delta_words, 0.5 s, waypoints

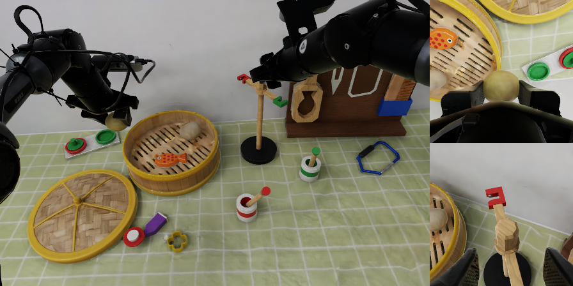R 87 300 482, -30 65 70, 92 -1 39, 42. L -244 419 518, 7 94 34, -99 2 14, 44. Camera 539, -5 70 71, 100 7 0

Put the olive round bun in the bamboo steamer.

R right 0 tipaway 0 close 1 L right 61 down 20 away 6 tipnear 1 cw 2 tipleft 1 close 2
